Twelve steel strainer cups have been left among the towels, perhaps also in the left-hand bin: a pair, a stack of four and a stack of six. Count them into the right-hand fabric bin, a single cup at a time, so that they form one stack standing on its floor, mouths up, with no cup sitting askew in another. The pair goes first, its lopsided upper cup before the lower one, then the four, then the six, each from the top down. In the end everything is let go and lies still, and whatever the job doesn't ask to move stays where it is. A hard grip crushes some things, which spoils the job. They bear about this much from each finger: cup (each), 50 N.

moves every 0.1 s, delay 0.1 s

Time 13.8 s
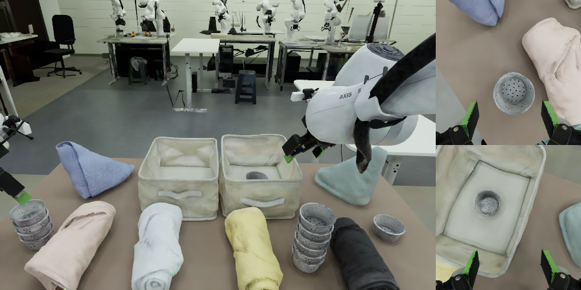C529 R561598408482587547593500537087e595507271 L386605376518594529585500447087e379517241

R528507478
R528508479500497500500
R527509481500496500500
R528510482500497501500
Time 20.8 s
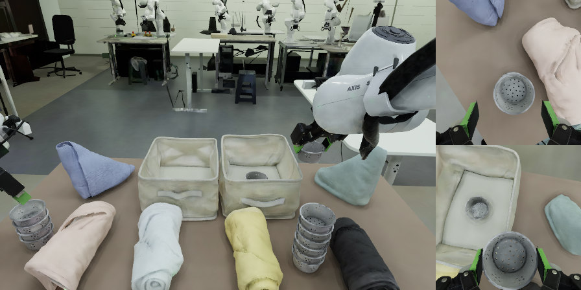C529 R560591413490587549598501519075e592507270 L386605376518594529585500447087e379517241

R478504517501504499490
R485503513501503499490
R488502510
R489501509500502500490
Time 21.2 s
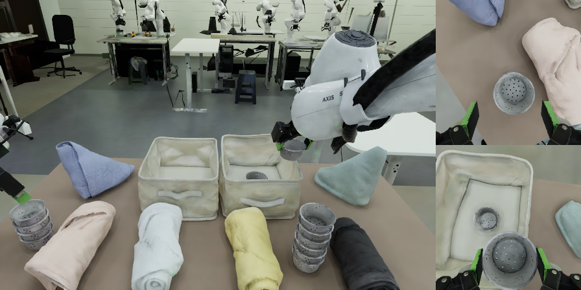C529 R552593418492586550599500515075e591507278 L386605376518594529585500447087e379517241

R491501509
R494502507
R495501505500502499490
R495500505
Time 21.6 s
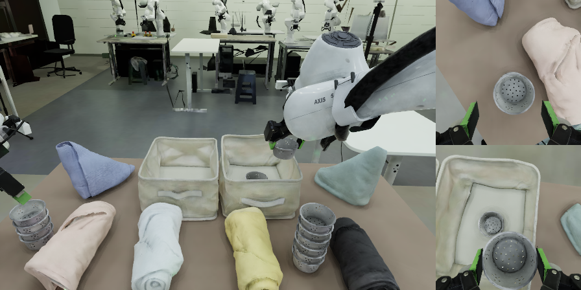C529 R549594420493587550599501513075e591507282 L386605376518594529585500447087e379517241

R495500505
R499500504
R499500503
R497500503
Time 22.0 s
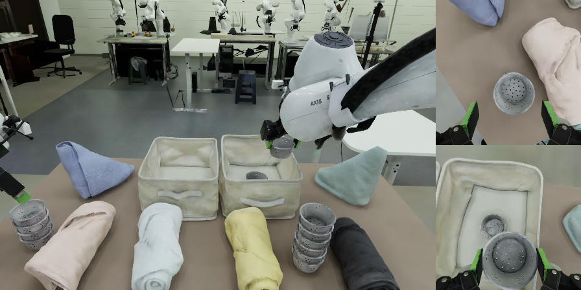C529 R547594422493587550599500513075e591508284 L386605376518594529585500447087e379517241

R498500503
R500500502
hold
hold
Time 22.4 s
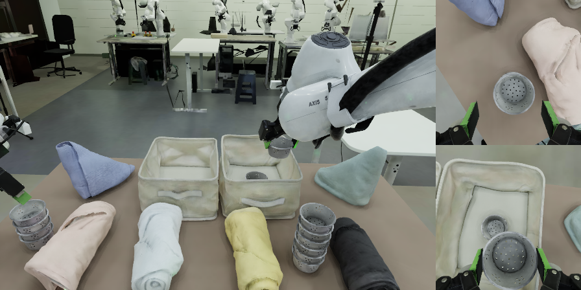C529 R546594422493587550599500513075e591508285 L386605376518594529585500447087e379517241

hold
hold
hold
hold
hold
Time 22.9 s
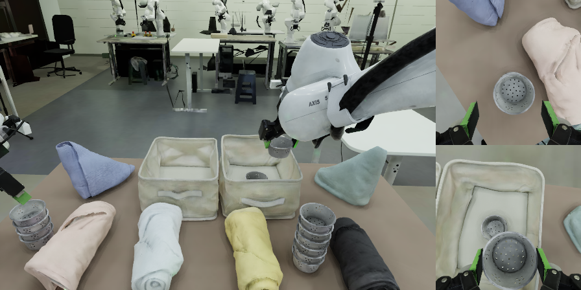C529 R546594422494587550599500513075e591508286 L386605376518594529585500447087e379517241

R494506505500501500490
R487513511500502500490
R480521518
R481523522500502501490
R483525520
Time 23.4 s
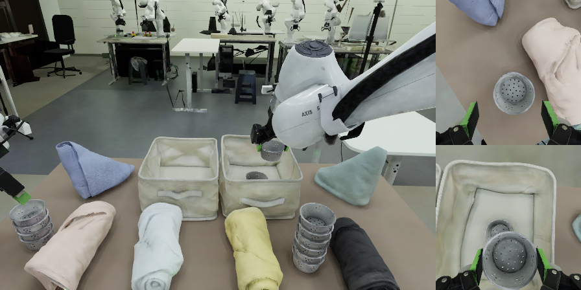C529 R540601428495587549600501510075e591510296 L386605376518594529585500447087e379517241

R484527518500502500490
R487531513501502500490
R492531511501502500490
R496519505
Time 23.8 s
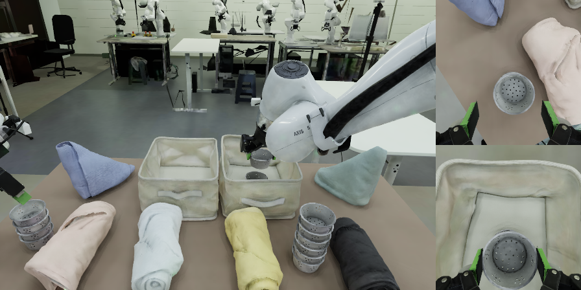C529 R535614433496587550600501507075e592514307 L386605376518594529585500447087e379517241

R498513503
R498513502500501499490
R498520501
R498519502
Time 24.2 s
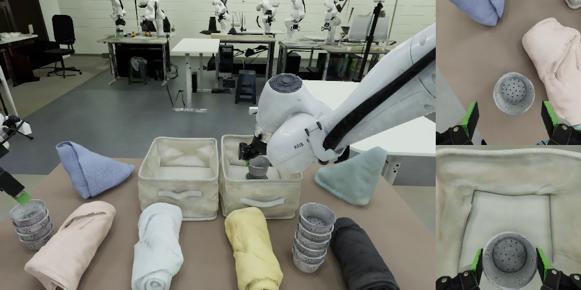C529 R534619434497587549600500506075e591516311 L386605376518594529585500447087e379517241

R500509502
R500507500
R499508499
R499510500
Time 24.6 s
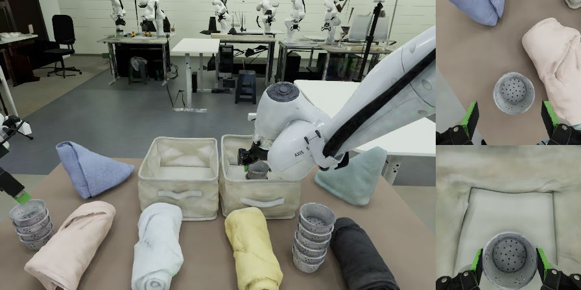C529 R534624434497587549600500506075e591518314 L386605376518594529585500447087e379517241

R499509501
R499508500
R499508500
R499506500
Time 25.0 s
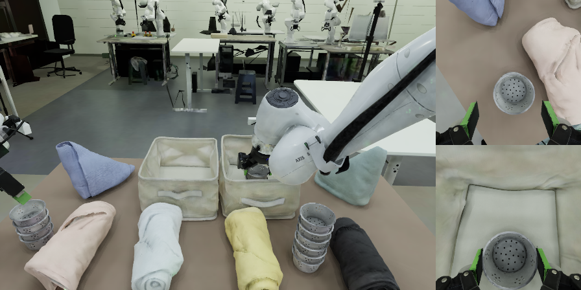C529 R534626434497587550600500506075e591518315 L386605376518594529585500447087e379517241

R499504500500500501514
R499502500500500500513
R499502500500500500513
R499502500500500500507
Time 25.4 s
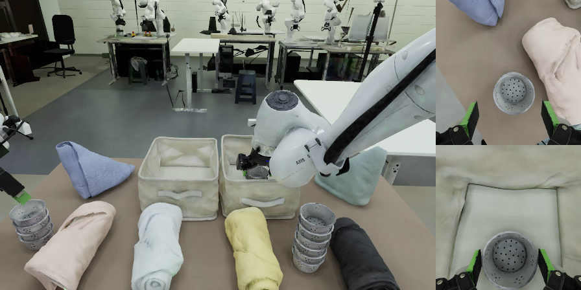C529 R534627434497587550600500505088e591519316 L386605376518594529585500447087e379517241

hold
hold
hold
hold
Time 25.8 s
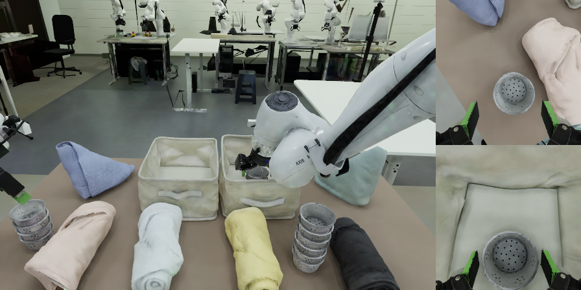C529 R534628434497587550600500505088e591518315 L386605376518594529585500447087e379517241

hold
R500487500
R500473500
R504457488499499500500
R506452476498498499500
R510458460497498500500
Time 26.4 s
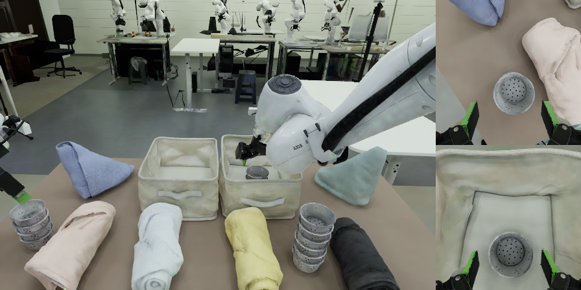C529 R535613431497587550600500507088e591514305 L386605376518594529585500447087e379517241

R512466451496498500500
R513479454497498500500
R512485462498498500500
R509491467
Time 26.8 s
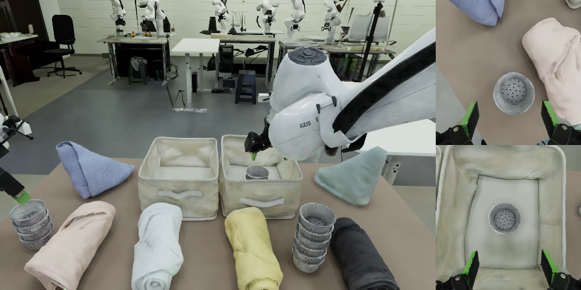C529 R539601414496588547600500509088e590508284 L386605376518594529585500447087e379517241

R510491466498498500500
R511490464
R511490463498498500500
R511492465
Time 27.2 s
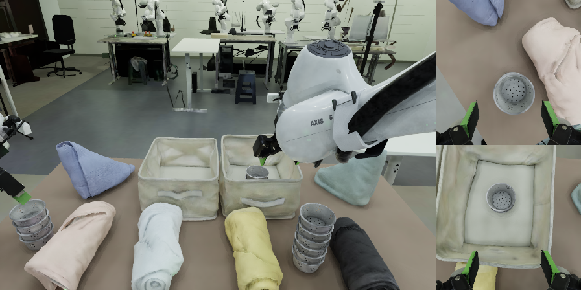C529 R543597401495589545599500511088e590508268 L386605376518594529585500447087e379517241

R511492465498499500500
R511492464498499500500
R510492463498498500500
R511493464
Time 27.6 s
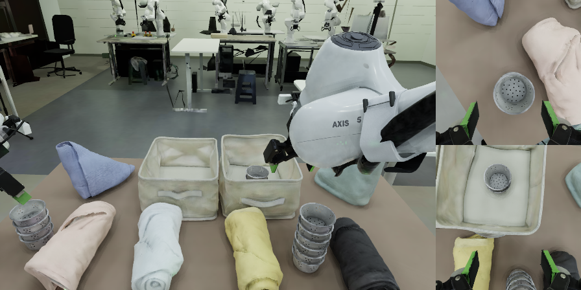C529 R547593387495590543599500513088e593510252 L386605376518594529585500447087e379517241

R511494464498498500500
R511495465
R510495468
R507498478
